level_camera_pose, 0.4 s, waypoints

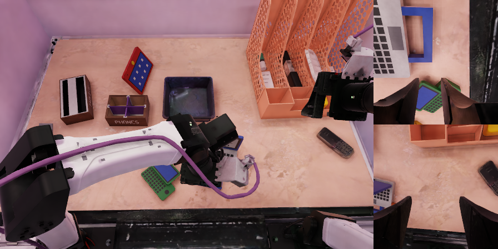R 335 493 309, -11 80 60, 99 13 1, 68. L 24 633 182, 24 97 -8, -17 -3 -98, 32. Camera 701, 0 88 48, 100 0 0
R584623327489580560599513501068 L506658296524597492483497402032

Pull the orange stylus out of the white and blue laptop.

R584623327490580559599513500068 L513659294525597495481500402032
